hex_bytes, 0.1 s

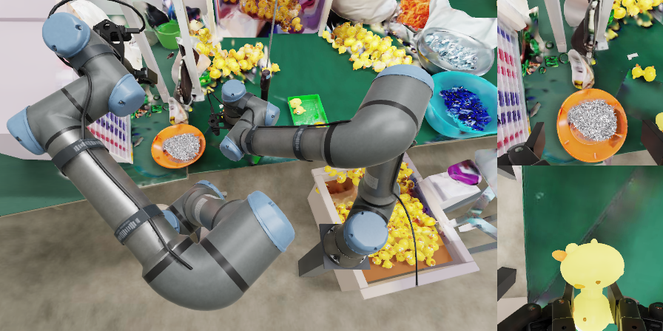R -47 935 588, 0 100 0, -19 0 98, 33. L -326 582 568, 0 88 48, 100 0 1, 88. Camera 1001, 0 89 46, 100 0 0

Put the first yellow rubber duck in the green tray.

7FD7FC7C5800800800FFF800800800800800800000
